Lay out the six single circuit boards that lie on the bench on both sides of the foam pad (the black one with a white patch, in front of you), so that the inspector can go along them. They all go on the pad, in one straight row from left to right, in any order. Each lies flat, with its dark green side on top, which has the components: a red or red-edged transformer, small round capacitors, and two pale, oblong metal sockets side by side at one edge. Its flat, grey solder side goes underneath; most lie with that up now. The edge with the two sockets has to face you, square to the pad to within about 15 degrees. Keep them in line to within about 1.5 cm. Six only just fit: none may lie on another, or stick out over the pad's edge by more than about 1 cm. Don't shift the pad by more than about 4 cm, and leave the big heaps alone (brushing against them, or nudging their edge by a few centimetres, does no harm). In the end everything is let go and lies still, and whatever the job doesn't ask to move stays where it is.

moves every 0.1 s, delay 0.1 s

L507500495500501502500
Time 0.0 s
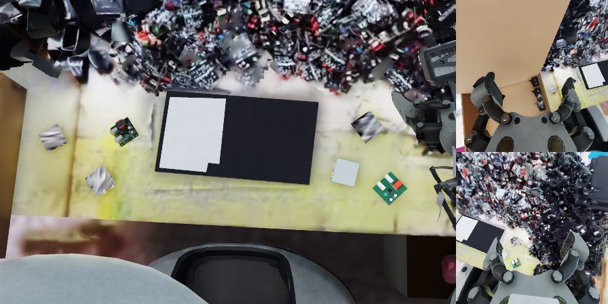C578 R536687297479560577596498527121e524673178 L365678304525556579595501470121e370668182

L514500489499503505500
L520505485498511517500
L521509484496518528500
L522512486495523531500
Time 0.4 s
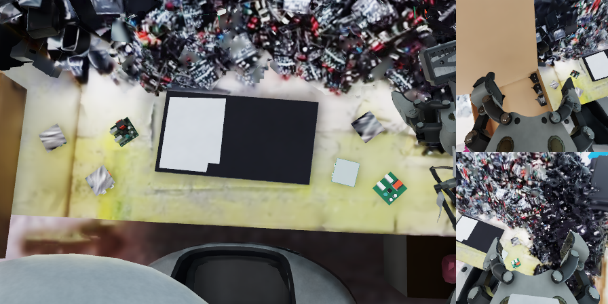C578 R536687297479560577596498527121e524673178 L370679300522562575590518460121e368666179

L521514487495525532500
L519518488494526531479e446476507
L519520488493528530479e437471517
L516524488491530530463
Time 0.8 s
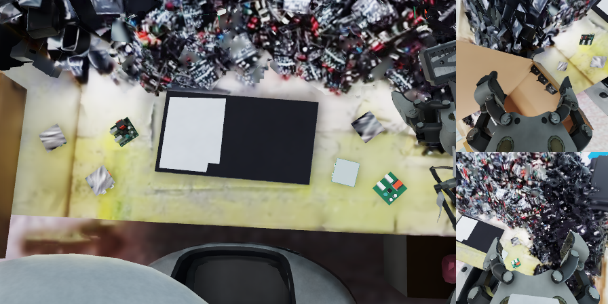C578 R536687297479560577596498527121e524673178 L378686295514576564554548431108e352660181

L516525489491531529474
L514526493491531526469e453472548
L513527494490532525481e458471555
L507528495490533525488
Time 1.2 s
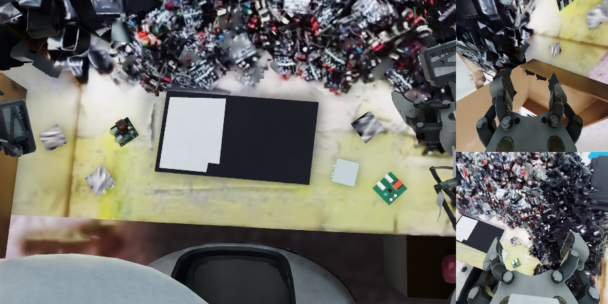C578 R536687297479560577596498527121e524673178 L384697290506588548497548412066e333649197

L508528496489534522500
L506528498488534520500e476446583
L501529499487536521500e489435594
L496532500486539522500e505429599
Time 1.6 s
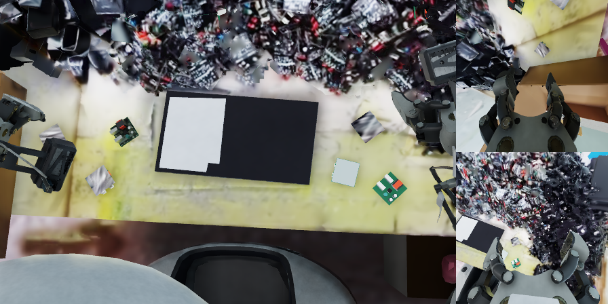C578 R536687297479560577596498527121e524673178 L389707288501594534449529419059e325637223

L490537501484544524500e522423606
L480538504486538523500e526433591
L469537507489531522500e527443575
L462525511494520519500e520455550
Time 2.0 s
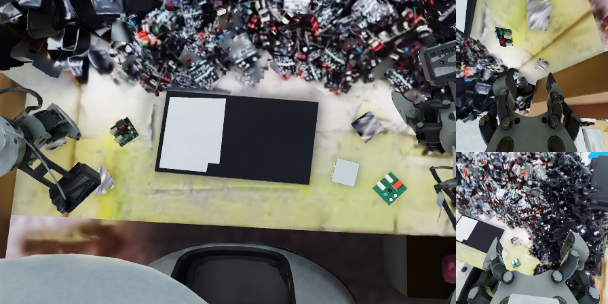C578 R536687297479560577596498527121e524673178 L396717285500598521421513440059e328625245

L467511512498510513500e512471526
L486501508500503505500
hold
hold
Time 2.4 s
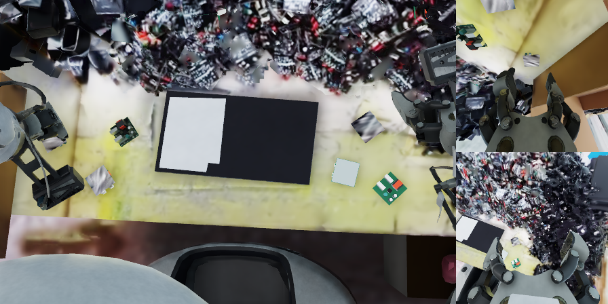C578 R536687297479560577596498527121e524673178 L387722288489598518413500451059e333616256

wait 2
L500510500
L499520501
R497501499499497499500 L499524498
R493501498499494499500 L499523498e512500513
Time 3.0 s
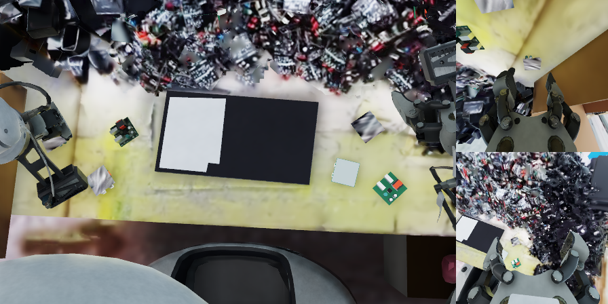C578 R535687297479560577596498528121e525673178 L387727289489598519413500451059e334617258

R488503496499488498500 L500516498e512495514
R485505495498482496500 L498509500
R484506494498480496500 L500504500500499500466
R483505494499479497500 L500503499500499499466
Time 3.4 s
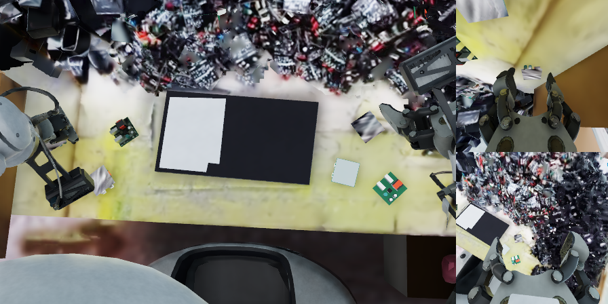C578 R530688296466562571588495546121e532671178 L387732289489598518413499451053e338617262

R481505494500479497495e535484503 L500501499500500499478e507489509
R479505494502479498495e536482503 L500500500500500500490e509486512
R476507491502478499486 L503491498500500501490
R476508490503479500488 L507482496500500500490
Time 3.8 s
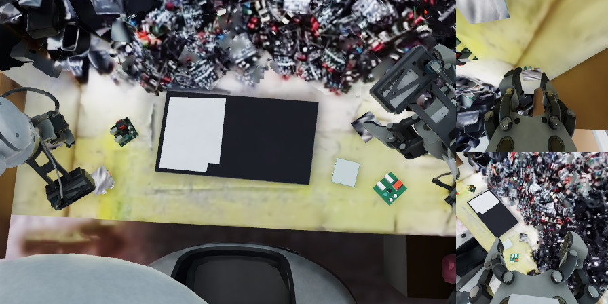C578 R521689293448562559570491571115e544665180 L387732288489598518413499451035e340614264

R474506492505480501478 L525472495499494492490
R473506493506480502484e545466507 L539465495498487485490e496480498
R472509488506479501477e549460510 L544468496495480477490e490484492
R473512486506480501484 L541473498492476473490
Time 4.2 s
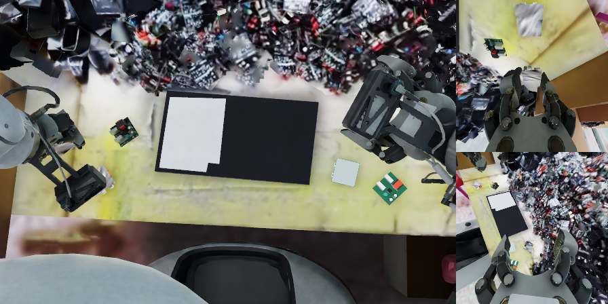C578 R509690291430554547546485587089e555658183 L399721285502599513421510439035e337610262

R472510487507481503480 L541478498489474473490
R471508490509482505487e516490520 L545479496487474473490
R471507491510483506488e511494521 L546481496484475474490
R472507491510483506493 L546482497481476475490
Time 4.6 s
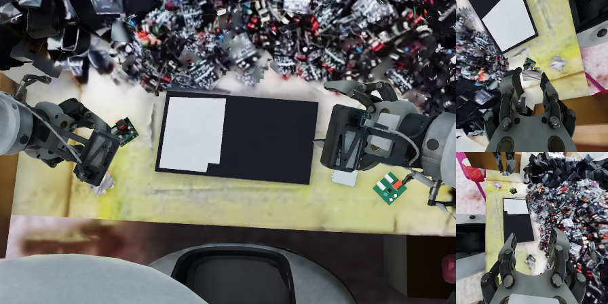C578 R497693286417545532523474594066e564651189 L418712283539592503456521413035e332611256

R472505492512484507500 L546483498479477476490e501519498
R473504494513486508500e507498526 L546485497477479476490e504523500
R473505494513487509500e504500526 L546486496474480476490
R475507493514486508500 L544488497472482477490
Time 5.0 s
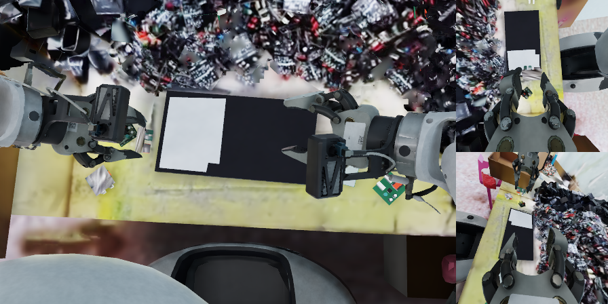C578 R485694283406529520506458590061e566652198 L437704281570571493491498400035e333618255

R476504495515488510500 L541490498470485478490
R476502496515490512500 L538492497468487478490
R476502497514491513500 L531495499468489480490e520534505
R476502498514492513500 L526498499468492481490e522535502
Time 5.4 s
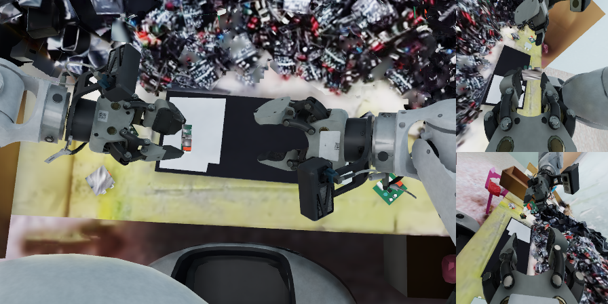C578 R475696280401512508499439579061e562658206 L454697280591537484503454411035e339628258

R480501499510496509500 L519500500477494486490
R483501500505498505500 L513502500485497492490
R491500500502499502500 L507501501493499497490
R497500501 L504504501
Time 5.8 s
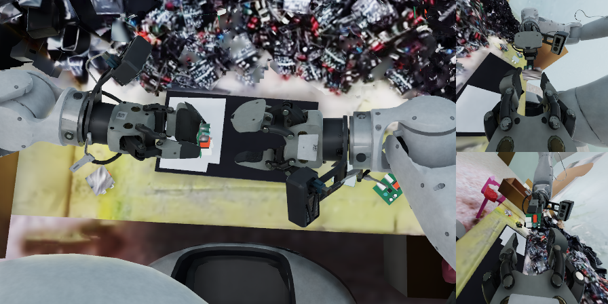C578 R468696280400500503502429571061e556664210 L460695279597514482497430429035e345638258

L502503500
L502502500
L502502500
L502502500
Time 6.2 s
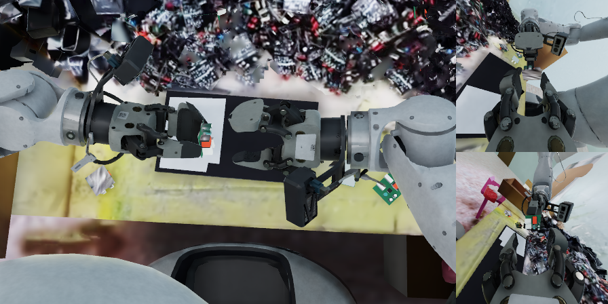C578 R468696280400500502502429571061e555664210 L460696279597514482497429429035e345638258

L502501500
hold
hold
hold
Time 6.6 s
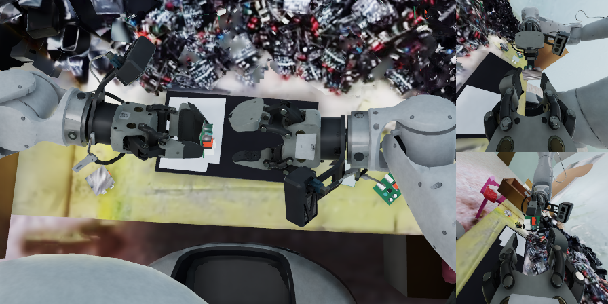C578 R468696280400500503502429570061e555664210 L460696279597515482498429429035e345638259

hold
R491499499500500500493
R483499498500499500493
R481498497
R484498499
R489498499
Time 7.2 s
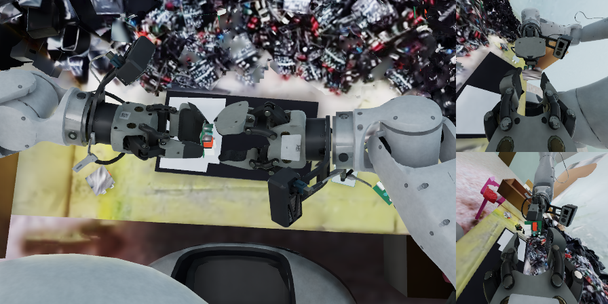C578 R462697280400500502501429570055e553666210 L460696279597515482498429429035e346638259

R493498499
R496499500500500500470
R497499500500500500470
R499499500500500500481
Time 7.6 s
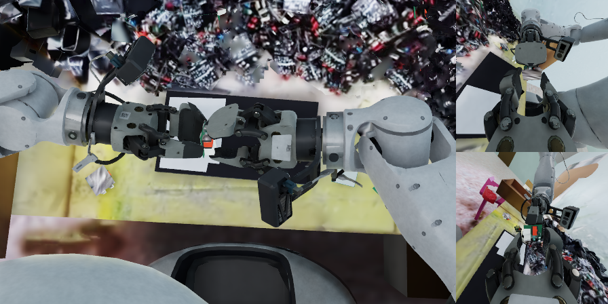C578 R460696280400500502501429570040e552667211 L460696279597515482498429429035e346638259

R500499499500500500488
R500499499500500500488 L499500500500500500524
R500499499500500500488 L498500500500500500524
R508500500 L489500501500500500517
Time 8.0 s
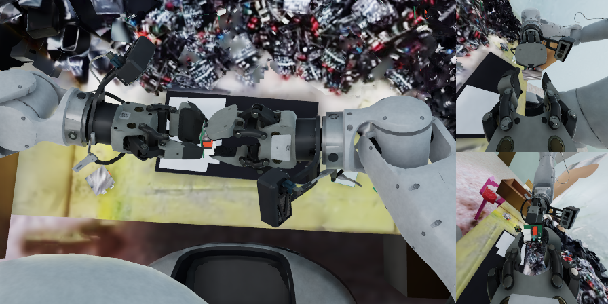C578 R460696280400500502501429570037e553666210 L460696279597515482498429429048e345638259

R517501500 L479500501
R530508501495500491490 L467505500512502508500
R538514501490501483490 L460508497523505516500
R535513502487503476490 L462507497529508520500
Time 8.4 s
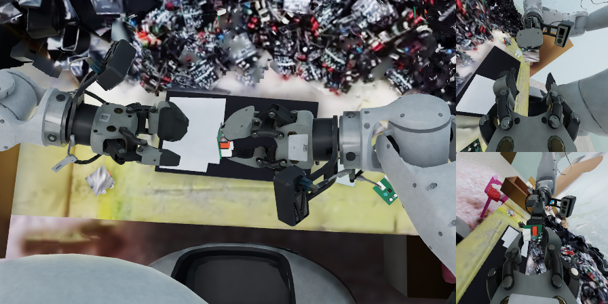C578 R467699279400508502496433574037e556663210 L451698279595525482501438422058e340634256

R528513501485504471490 L467507496532511521500
R522512500486505470490 L469508493531515521500
R520513500486506470490 L468510492529517522500e485485484
R517513500487508471490e519473517 L468512492527520523500e489489488
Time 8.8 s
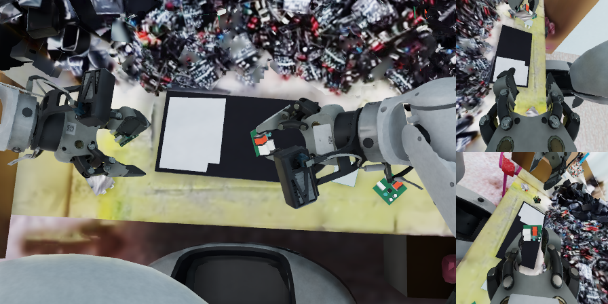C578 R479706280413549502479459589037e565655209 L436704276578561485497480402058e330623250

R517513501488509470490 L470512493525521523500
R520517499488511466490e511478529 L472513492522524523500
R521519499487513463490e502489533 L472514490520526523500
R520520497487516459490e492500537 L475515491517528524500
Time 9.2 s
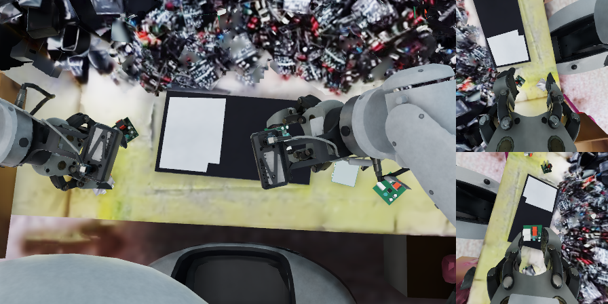C578 R484711282435576504482480596037e569648216 L423710273548587491466509407058e329620250

R520521495487518456490e482509544 L478516491514529525500
R518520492487520455490e473517549 L482516493512529524500
R515518490488521454490e463521552 L483516493509529524500
R509514489491515464490e469512549 L488517495504519515500
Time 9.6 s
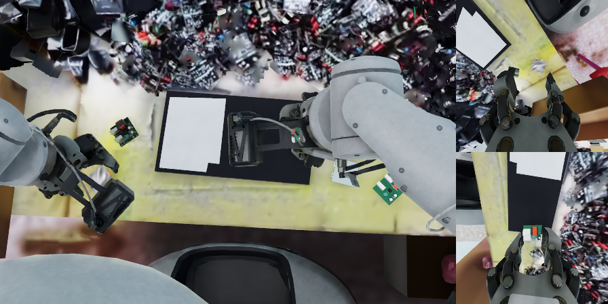C578 R490719284472596505499495600037e565650227 L412717270510599498427506432058e335620258

R502509491494509476490e478498544 L493518496501508507500
R497503500499502491490 L494512498501502503500e508496509
R501500503 L498504498e505493507
L498500502
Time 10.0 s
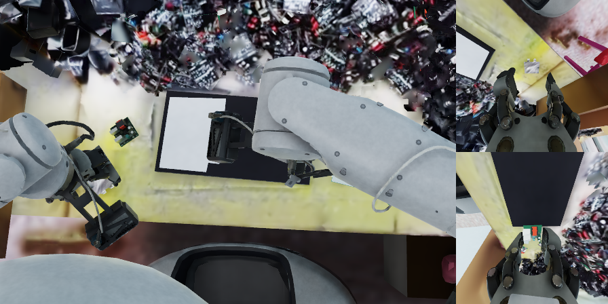C578 R492722281500600499510501599037e558651240 L410723268500600500419500441058e341621263

hold
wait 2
R500508501 L499510501500501500500
R500517502 L498520502
R500521499 L498524500
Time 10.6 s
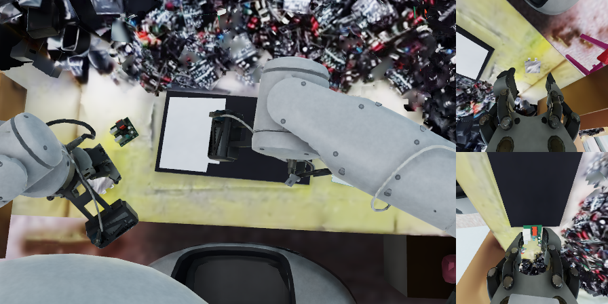C578 R492724282500600500511500599037e557651240 L410725269500600501419501442058e342621264

R499521498e499495508 L499522498e513502510
R499515498e500491511 L499516498e513496512
R502508501 L497509501
R502504501500499500517 L498505502500501501466
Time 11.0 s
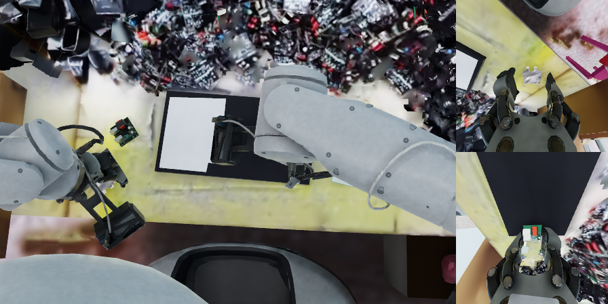C578 R491731281500600500510500599037e557651242 L409733269500600500419500442058e346622267

R501503500500499500517 L500503501500501500466
R500501500500500500512e501491508 L499501500500501500478e506493506
R500499500e502489510 L499500499500500500490e506491507
R502489502 L501491500500500501490
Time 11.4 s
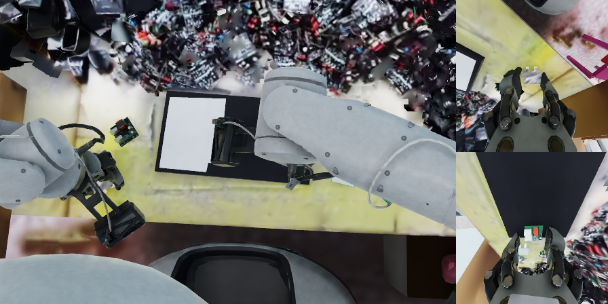C578 R491732281500600499510501600052e557649243 L409733269500600501418500443035e347621268

R500482501 L503482501500500501490
R494470500500503511500 L519468506501500491490
R489462501500506522500e529474481 L531460509501501483490
R492464502500509529500e535471469 L537461511501502473490
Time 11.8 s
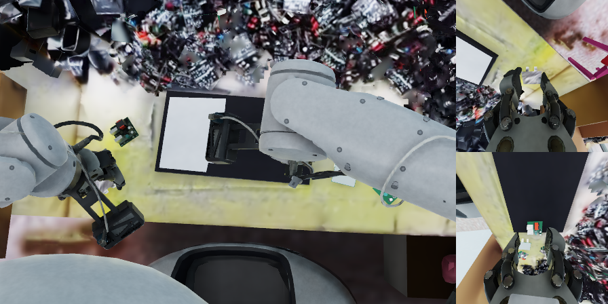C578 R488723280488599499512503599052e561644242 L414725269508600499418506443035e345616267

R493469502499511532500 L539466511501502466490
R494474499496511533506 L538471511500501466490
R492476497495510534506 L541473511500501466490
R492479498493509534506 L541476510501501466490
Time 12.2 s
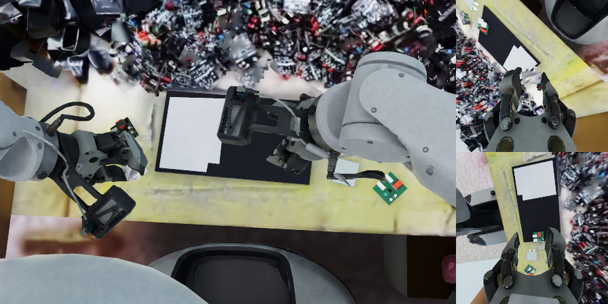C578 R481709281442581501521514597056e572635230 L433710273554584499429545446035e335614259

R491482498492508534500 L540479509501501466490
R488485499491507534500 L539482508501502465490
R486487498490506534500 L538484507501502465490
R484490499490504533500 L531488505501501466490e518545500
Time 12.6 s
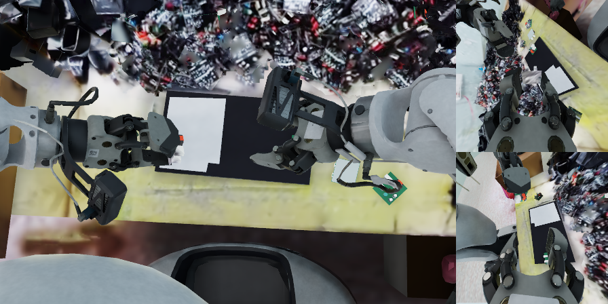C578 R475700280409541502517534592060e574635224 L450700278589545498461576449035e336622257

R483493498490502533500e479541502 L527491504501501466490e524551497
R483497499492502523500e481532504 L518497502500500475490
R484501500495502513500 L512500501500500485490
R491499499498500506500 L506498501501500492490
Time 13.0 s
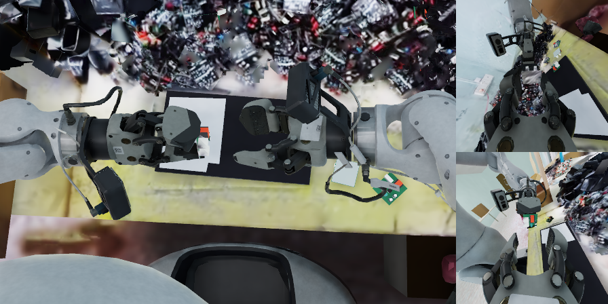C578 R469696280400503503504549587060e568647225 L460696279600505498494586449035e343638257

R497500500 L503499500
L501498500
L501497500
L501497500
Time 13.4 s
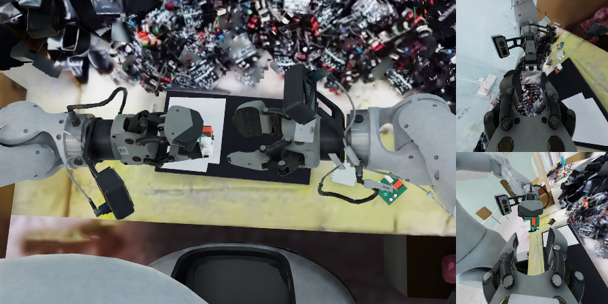C578 R467697280400500503502550587060e567648227 L460696279600501498498586450035e345641257

L501498499
hold
hold
hold
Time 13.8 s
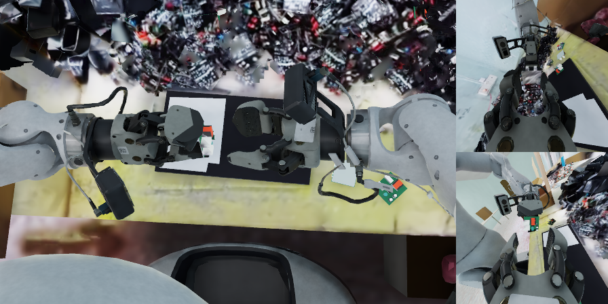C578 R467696280400500503502550587060e566648227 L461696279600500498499587450035e345641257

hold
R492499500500499500494
R483498499499499501494
R481498499
R482499498
R488500499e498498509
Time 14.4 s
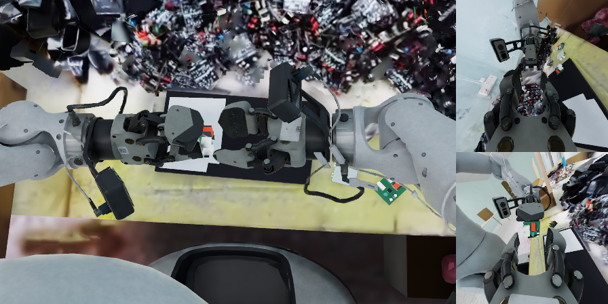C578 R462696280400499502502551586055e565649229 L461696279600500498499587450035e345640257

R493499498e499496509
R497499499501499499470
R498499500500499500470
R500500500500500500481
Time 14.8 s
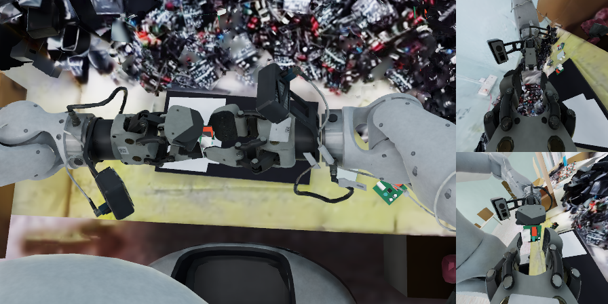C578 R459696280400499502501550586040e564649231 L461696279600500498499587450035e345640257

R501500500500500500487
R501500500500500500488 L499500500500500500524
R500500500500500500488e501494506 L498500500500500500524
R509502500e504491505 L489501501500500501517
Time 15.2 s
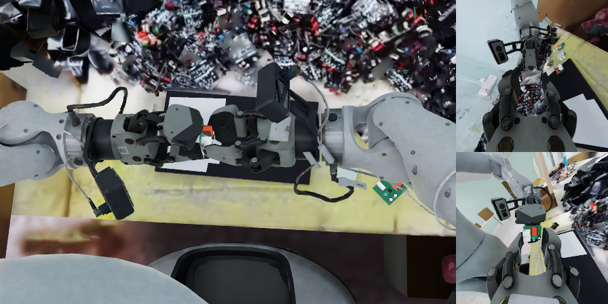C578 R459696280400499501500551586038e565648231 L461696279600500498499587450048e345640257

R519503500 L481502502
R528510502503500488490 L469509505499499512500
R532516503506500477490 L462514507499499523500
R528514504509499471490 L461512511500499530500
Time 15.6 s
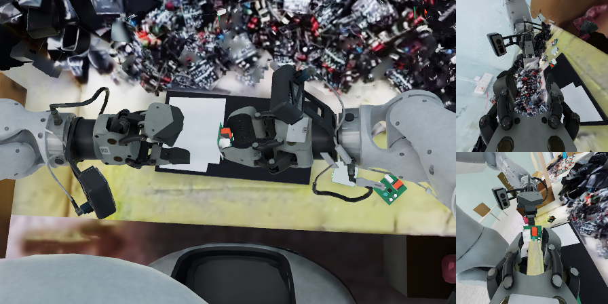C578 R467699280401511501506548587038e568643231 L452699280599512497488585449058e340635255

R521513503510498467490 L465511510500499534500
R514512502509496466490 L468511511501500535500
R511512502509494466490 L469512511501500535500e492479498
R508513502508493466490 L471513511501499535500e500488504
